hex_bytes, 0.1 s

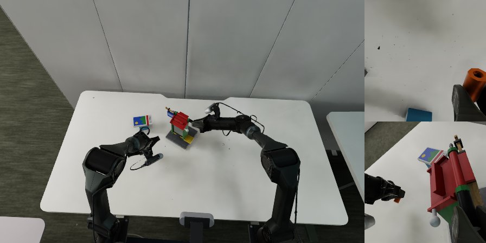R 83 860 527, -84 46 28, 50 48 72, 14. L -163 981 447, -10 96 28, -85 6 -52, 16. Camera 1042, 2 85 53, 100 -3 0

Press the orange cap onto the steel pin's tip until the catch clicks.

800800800800800800FFF7AB7787DE8297ED79FFFF
